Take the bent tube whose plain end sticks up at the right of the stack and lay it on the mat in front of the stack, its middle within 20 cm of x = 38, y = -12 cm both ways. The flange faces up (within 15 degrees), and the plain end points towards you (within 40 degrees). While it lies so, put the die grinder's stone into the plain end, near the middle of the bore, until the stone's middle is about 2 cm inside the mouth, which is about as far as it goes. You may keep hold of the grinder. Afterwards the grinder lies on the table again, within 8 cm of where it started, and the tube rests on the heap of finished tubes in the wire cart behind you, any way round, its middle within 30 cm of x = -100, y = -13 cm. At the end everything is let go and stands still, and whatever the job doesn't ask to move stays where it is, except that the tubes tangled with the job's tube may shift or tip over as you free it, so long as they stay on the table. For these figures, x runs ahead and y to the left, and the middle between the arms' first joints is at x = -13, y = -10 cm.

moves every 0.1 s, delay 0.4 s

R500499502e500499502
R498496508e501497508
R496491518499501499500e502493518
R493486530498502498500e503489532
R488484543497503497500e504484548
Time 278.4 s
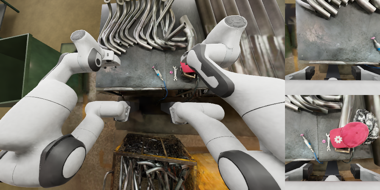C581 R577646323500600498600500495077e572560209 L424648325501600496600499501079e423560213

R483484555495504496500e504481565
R479486566493504495500e502481580
R475489576492505493500e500484592
R470493584492505493500e496489601
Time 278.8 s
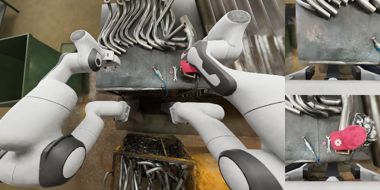C581 R577643327500600501600500495077e572559212 L424648325501600496600499501079e423560213

R464498589493506492500e492496607
R459504592493506492500e488505610
R454511593494507492500e483515610
R450518591494507492500e479525609
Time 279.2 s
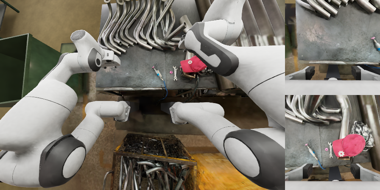C581 R571636344503600500600497491077e573555228 L424648325501600496600499501079e423560213

R447526588495507491500e475534605
R445532583496507491500e471543599
R444538576497508491500e469550592
R445541568497508492500e467555583
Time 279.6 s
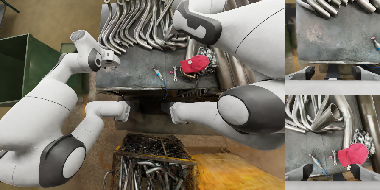C581 R559635369508600497599492485077e571555254 L424648325501600496600499501079e423560213

R448543560498508492500e468559573
R452543552498507493500e469560563
R457542544499507493500e471559553
R462538535499506494500e474555544
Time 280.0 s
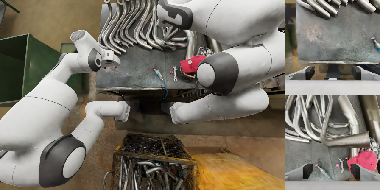C581 R542644391514599494597485479077e564565280 L424648325501600496600499501079e423560213

R469533528500505494500e478549535
R476526521500504495500e483540526
R485517515500503496500e488530518
R493509510500503497500e493520512
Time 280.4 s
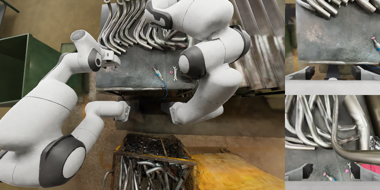C581 R528657404518598492594480473077e556579297 L424648325501600496600499501079e423560213

R498503506500502497500
R500501503500502497500
R501500502499501497500
R501502501
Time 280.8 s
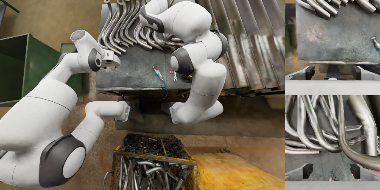C581 R520665410520598491593478470077e551589304 L424648325501600496600499501079e423560213

R501503501
R499504501
R499504501
R499502501
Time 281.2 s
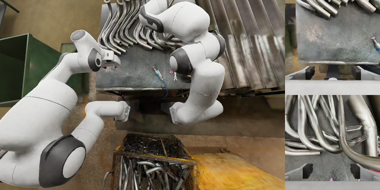C581 R520664411521597492593478469077e551591305 L424648325501600496600499501079e423560213

hold
hold
R500498500
hold
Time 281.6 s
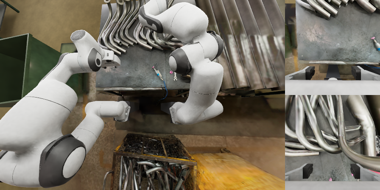C581 R520665411523597491592476469077e550592306 L424648325501600496600499501079e423560213

hold
hold
hold
R511507507500500500494
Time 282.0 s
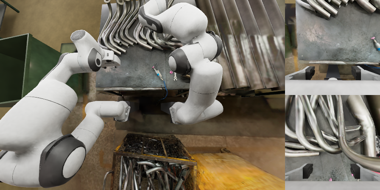C581 R520665411523597491592475469077e550593306 L424648325501600496600499501079e423560213

R521514515500500500494
R531521523
R527519523
R529521527501498501496
R529521529501497501500
R531522532502497501500
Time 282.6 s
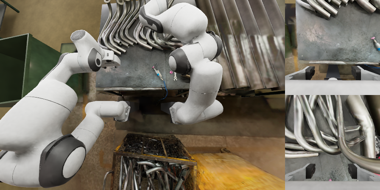C581 R522666412523597490591475468069e551594307 L424648325501600496600499501079e423560213

R524517527502497502500
R525520527502497502495
R526523528502496501495
R529526530502496501500
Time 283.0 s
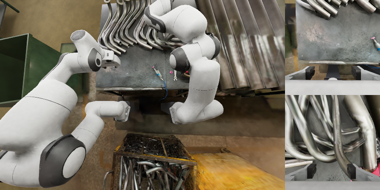C581 R531672418524597489591474467064e553599311 L424648325501600496600499501079e423560213

R523521525502496501505
R519525519502497501500
R514527513502497501500
R511526510502497501500
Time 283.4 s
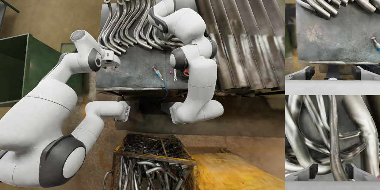C581 R539678424523597489591474467058e556606315 L424648325501600496600499501079e423560213

R509525508502497501500
R509521506502496501500
R508518506502496501500
R508514505502497501500
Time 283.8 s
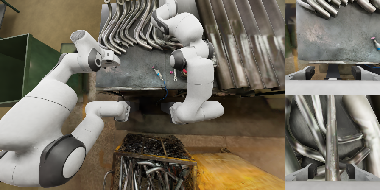C581 R545686427523597489591475467059e558614318 L424648325501600496600499501079e423560213

R507512504501497501500
R507509503501497500500
R506509503502497500495
R506510503502497501495
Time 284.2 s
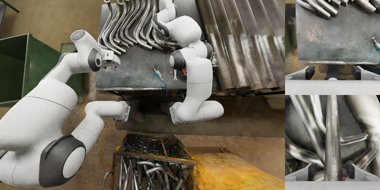C581 R546692428523597490591475467059e558617318 L424648325501600496600499501079e423560213

R507511503502497501500
R507510502501497501505
R507507502501497501487
R506504502501497501487
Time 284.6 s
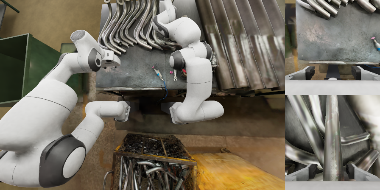C581 R547695428523597489591475468054e558618319 L424648325501600496600499501079e423560213

R505502503502497501495
R503501503503497502500
R503501503502497502500
R503501501502497502500e501496499
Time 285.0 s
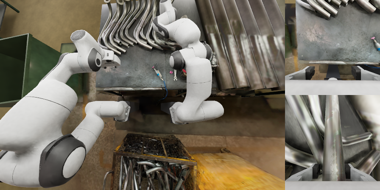C581 R548697428523597489591474468042e558618319 L424648325501600496600499501079e423560213

R502500500501497502486
R502500500501497502486e501491498
R501500500501497502488
R501500500501497502488
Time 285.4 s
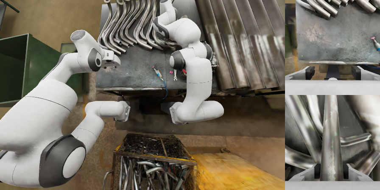C581 R548697428524597490591474468040e559618319 L424648325501600496600499501079e423560213

R501500500501497502488
hold
hold
hold
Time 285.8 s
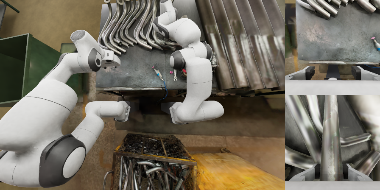C581 R548697428524597490591474468038e559618319 L424648325501600496600499501079e423560213

hold
hold
hold
R500498500501502502490
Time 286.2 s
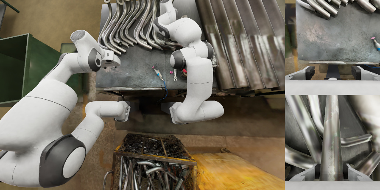C581 R549697428523597491592476469038e559616318 L424648325501600496600499501079e423560213

R499497500502504504490
R499496500502506506490
R499494500503508508490
R498493499504509508490
R498492499504511509490
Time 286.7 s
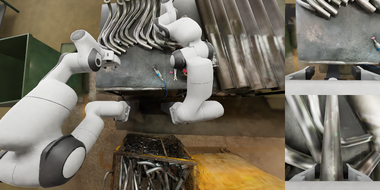C581 R549697428522597492592476469038e559615318 L424648325501600496600499501079e423560213

R498491499504512508490
R498489498504513508490
R498488497503514507490
R499487495503515505490
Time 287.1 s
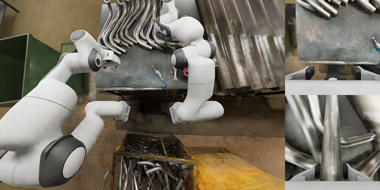C581 R549697428517598493593482467038e560613318 L424648325501600496600499501079e423560213

R499486494502517504490
R499485493502518504490
R499485493501517503490
R500485493500516501490
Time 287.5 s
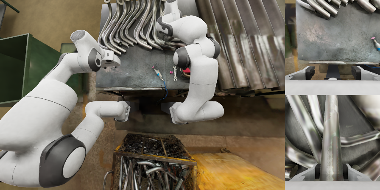C581 R549697428510599496593490464037e562610317 L424648325501600496600499501079e423560213

R500485494499515500490
R501486494499514500490
R502486494499513500490
R502486494499513500490
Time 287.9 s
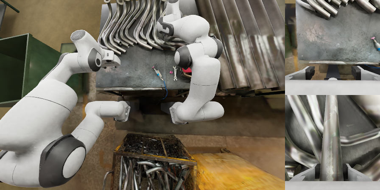C581 R548697428506600498592494460038e563607316 L424648325501600496600499501079e423560213

R503487495499512500490
R504488496499510499490
R505492497499508498490
R504496499499507498490
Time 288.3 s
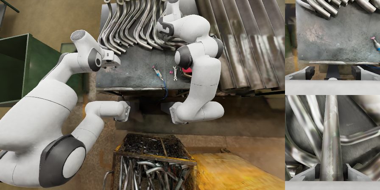C581 R547697427505600498591495458038e563606316 L424648325501600496600499501079e423560213

R504500500499505498490
R503502500499504498490
R504502501500503498490
R504502501500503498490
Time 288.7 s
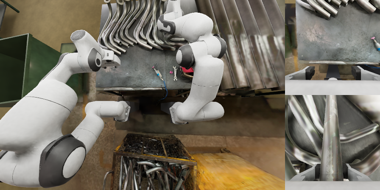C581 R547693426504600498588496453038e564604315 L424648325501600496600499501079e423560213

R504502501
R505502501
R505502501
R505502501
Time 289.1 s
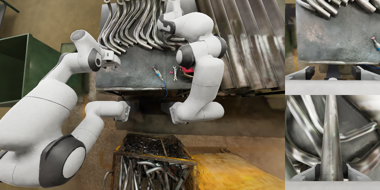C581 R547693426504600497587495451038e564604315 L424648325501600496600499501079e423560213

R505502501
R505501500498501496490
R504501499496501493490
R504500497495501491490
R501500498494500490490
R499501499494499489490
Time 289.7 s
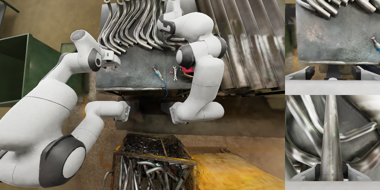C581 R547693426504600497587495450038e564604315 L424648325501600496600499501079e423560213

R497502500494498488490
R495502501495497488490
R495502501495497488490
R495499498496498489490
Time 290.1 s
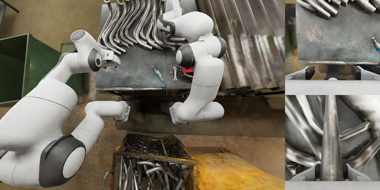C581 R549692424510599492585488450038e563604315 L424648325501600496600499501079e423560213

R494496494496498490490
R492492488498498493490
R491488483499499495490
R490483478500498497490
